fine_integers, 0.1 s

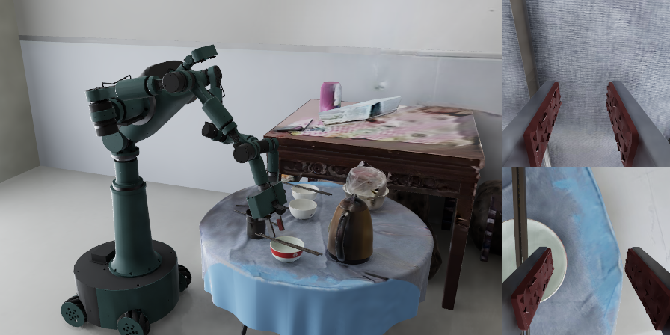R 606 -350 158, 34 -9 -94, -27 -96 0, 45. L 450 96 27, 0 0 -100, 24 -97 0, 28. Camera 1004 -1677 880, -32 88 -34, 94 34 0
60558,-35011,15753,30178,-4154,5516,4528,45003,9578,2671,-31180,-3796,9,2768

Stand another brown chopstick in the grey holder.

60482,-34787,15666,30162,-4036,5516,4538,44973,9549,2644,-31180,-3796,9,2777
